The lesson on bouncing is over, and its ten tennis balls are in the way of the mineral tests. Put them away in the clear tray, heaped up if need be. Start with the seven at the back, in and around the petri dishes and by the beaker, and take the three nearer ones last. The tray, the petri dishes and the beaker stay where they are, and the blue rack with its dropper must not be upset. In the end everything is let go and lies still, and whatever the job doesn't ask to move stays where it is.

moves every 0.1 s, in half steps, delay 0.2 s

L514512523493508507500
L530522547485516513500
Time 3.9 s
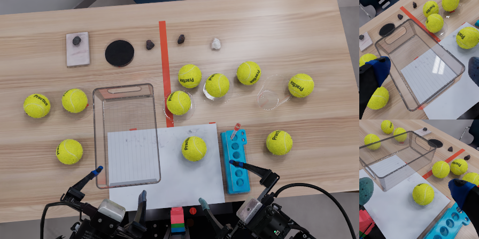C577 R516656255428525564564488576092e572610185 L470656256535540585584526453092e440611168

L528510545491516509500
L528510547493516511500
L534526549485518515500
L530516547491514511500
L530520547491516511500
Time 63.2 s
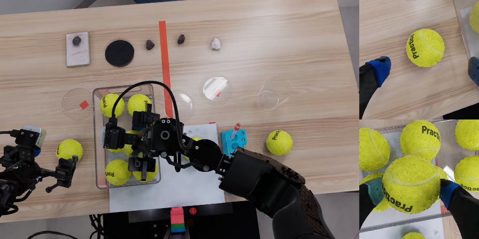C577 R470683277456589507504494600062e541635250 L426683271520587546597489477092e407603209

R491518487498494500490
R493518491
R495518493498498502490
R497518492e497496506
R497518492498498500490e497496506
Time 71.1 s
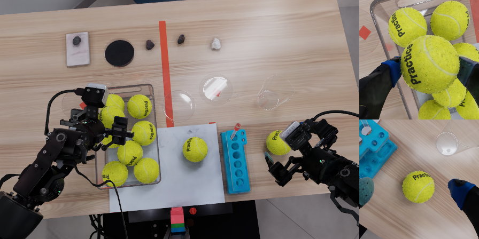C577 R558677279468579552573486567091e593593226 L458681293519588545597489480062e422627224

R515520487496506502500 L511514507
R513518489496504502500 L511510507
R511518489496504502500 L509510507
R511516489496504502500 L509508507502502502490
R509516487496504502500 L508510505
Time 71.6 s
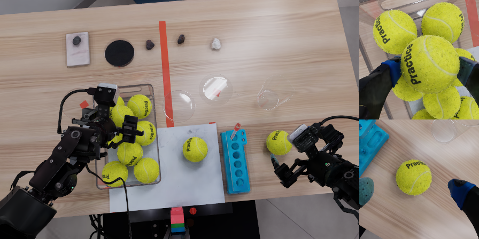C577 R563681278470580553577487563091e592595226 L463685294519588544597489480062e425630226

R509514489 L508508505
R505512490 L504504504
R501508492
R497506492
R497506492
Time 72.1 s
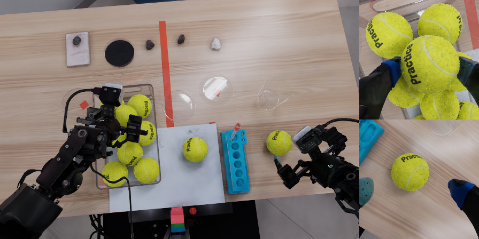C577 R565683277471580553578487561091e592596225 L464686295519588544597490480062e427631227

R497506492
R497506492
R499504494
R500502496
hold
hold
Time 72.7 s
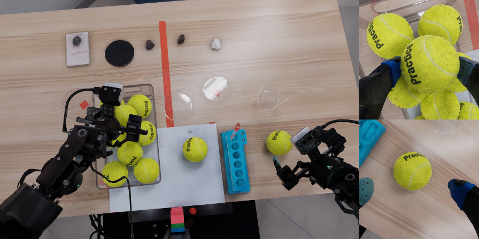C577 R565683276471580552578488561091e592597225 L464686295518588545597490480062e427631228

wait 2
R495526510500502500500 L500500500500500500514
R492552517 L500500500500500500512
R490552523 L497472494500500500509
R498538524 L493448487
R500528520 L491442489
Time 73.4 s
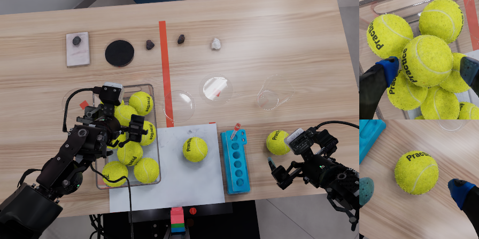C577 R563690277470580552578490561091e591603224 L464686295519588545597490479073e427631228

R499516510 L495466493
R501510508 L497474494
R499508508 L495474491
R499508508 L492470495
R499506506 L494474495
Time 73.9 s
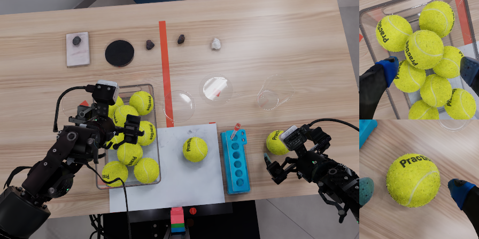C577 R563695280471580552579489561091e588610224 L463676293519587545597490479073e423628226

R500506504 L494480495
R499504506 L496484496
R499504506 L496484496
R499502506 L496484496
R497502506 L494484495e501502492
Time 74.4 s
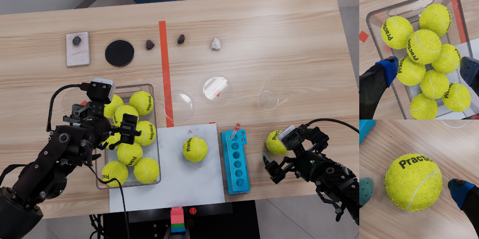C577 R563697280471580552579489561091e587612225 L462671292519587545597490479073e421626226

R497502506 L494490495e503506492
R499500506 L498498496
R500498504 L503504494
R500498504 L502502496
R500498504 L500502496
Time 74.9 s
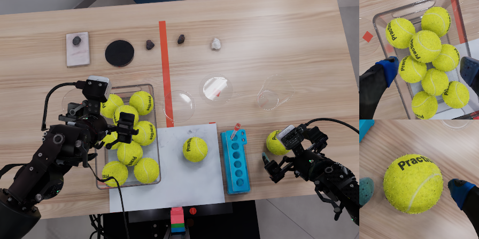C577 R563698280471580552579489561091e587613225 L461668292518587546597490479073e421626225

R500498504 L500502496
R500498504 L500502496
hold
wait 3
R500500500500502500460 L483494492504500498500
R500500500500502500460 L465488485508500499500
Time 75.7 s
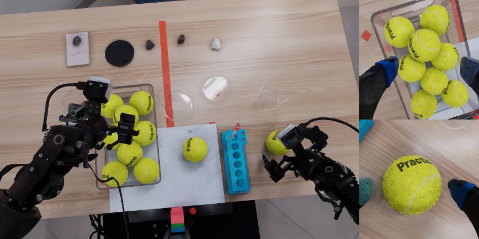C577 R563698281471580552579489561091e587613225 L462668292519587545597490479073e420626224

R502500500500502500470 L453486482508502501500
R500500500500500500486 L459486482508504501500
R495472489498500502486 L459486482510502501500
R492444479498500502486 L462488480508502501500
R494448481 L473492486506502501500
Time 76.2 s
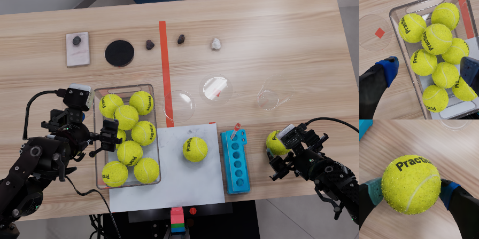C577 R562697280471581552579489560062e587611225 L453665288519584551597491478073e415620217

R486448483498498502490 L477494490506502501500
R476442478495498506490 L477494488506504499500
R472430477498498504490 L471492485
R481456486 L483496490
R473460486497496506490 L485496493504502500500
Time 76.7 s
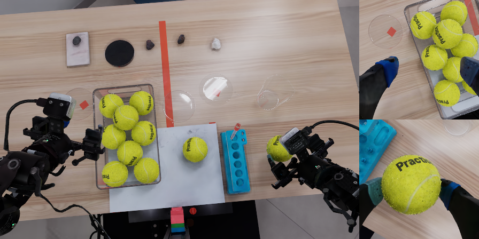C577 R559684275470581549579493561062e592599225 L446663285520581555597492476073e410612211

R469450483497498508490 L481494490506502499500
R460436480497496510490 L471492487506500501500
R473460486497496506490 L485496493
R467466487497494508490 L487498491502502502500e495480491
R457456486497496512490 L483494490504502500500
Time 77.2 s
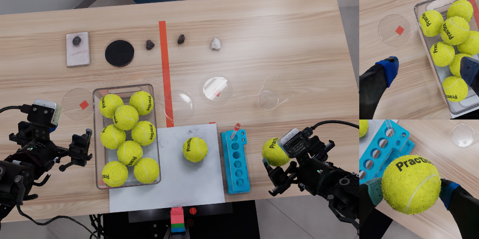C577 R552672271464581547578498562062e593586227 L441661283520579558597494475073e407604208

R445444485497494514490 L475492488504502500500
R466464493499496508490 L485498491
R462470499497494510490 L485500493502502500500
R448466501497494514490 L483496492504502498500
R429454504498490518490 L473496490504500502500
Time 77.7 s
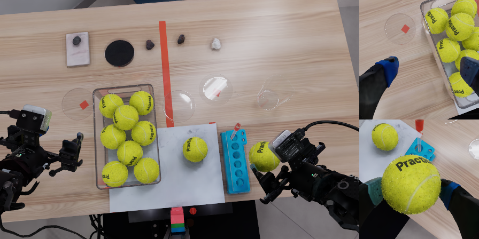C577 R543663268456579543576507565062e592580228 L437660281521577561596495473073e405594208

R427464509496490518490 L475496488504502502500
R422474517498490520490 L475500484e504452524
R422476521498490520490 L473500486502500502500
R424484523499490516490 L474494494506500501500
R425492527499492514490 L477494492
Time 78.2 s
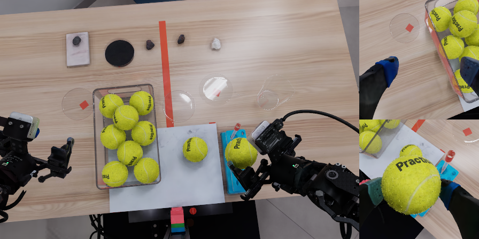C577 R527657269444575535570519569062e592589227 L432659278522574563596495472073e405581215

R425498529499492512490e462626501 L476494494504500500500
R456496522501496508490e470580499 L484496497e499500488
R456500522501498506490 L484498497e499502484
R446514521498496502490 L484494497504500498500
R426514521495494506490 L480492496506500501500
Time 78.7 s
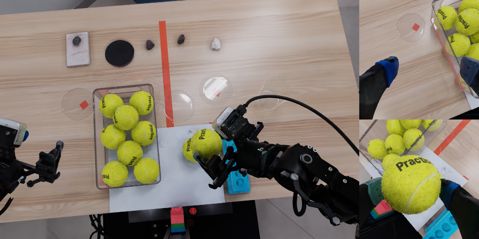C577 R511656273435570529562528573062e586613227 L428658277523572565596496471073e406576216

R456508516 L484496497
R459512512498498500490 L486496497
R447522513498498496490 L484496495504500500500e501498488
R427524509498496500490 L480494494e501498486
R457514508 L488496499
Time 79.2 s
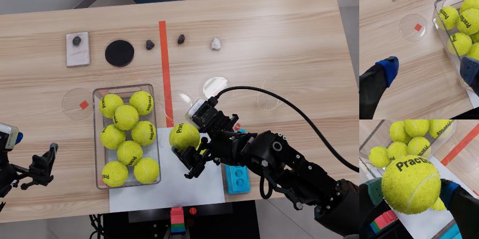C577 R498660277434571524560530575062e576626233 L425657275523571567595497470073e406575215

R459518504498498496490 L490494501504500500500
R447526503499500494490 L488496497
R426528497496498496490 L484496495504500500500
R458518498 L488496497
R460520498498500496490 L488498497
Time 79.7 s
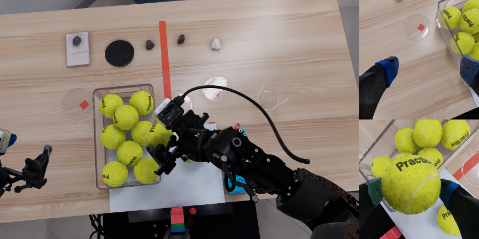C577 R484666278435573522559529575062e564633239 L422656275523569569595497470073e406574213

R450530495499502494490 L488496497e499502488
R431534486498500496490 L486496497502500502500e499502486
R459520492 L490496499
R463520493500500496490 L492498499
R453526492500502496490 L492498499502500500500
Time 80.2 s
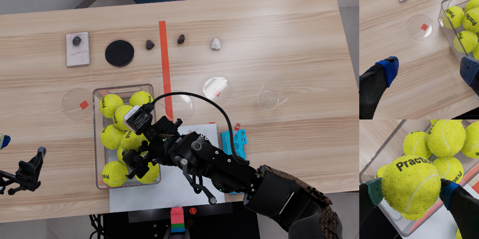C577 R472672276439576520560529575062e551637242 L420655274523568569595499470073e407574212

R443528483498500498490 L492498499
R459524488500502496490 L494498497
R473524491 L494498497
R475520492 L494498499
R481520492 L494498499
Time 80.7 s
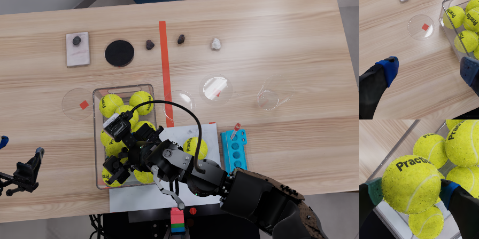C577 R462678273442579521562527574062e542639242 L419655273523568570595499470073e407574212

R483516492 L496498500502500500500e499506488
R487514493500502498490 L496498500e499506486
R487510493
R487510493 L496498502
R486510495
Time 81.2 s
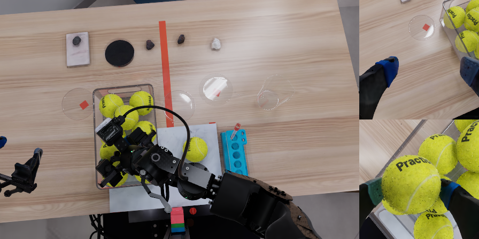C577 R458682272443579521563526573062e537639241 L418655273523567570595499470073e407574211

R488510495
R492506495e495496508
R496504498e499496510
hold
R498498504
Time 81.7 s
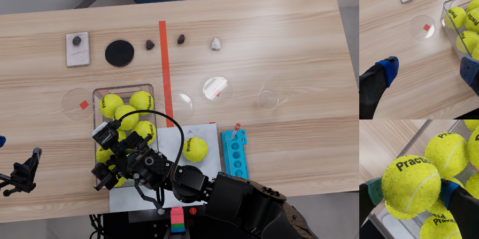C577 R456684270443579521563526573062e535639241 L418654273523567571595499470073e407574210

R498498502
hold
hold
hold
hold
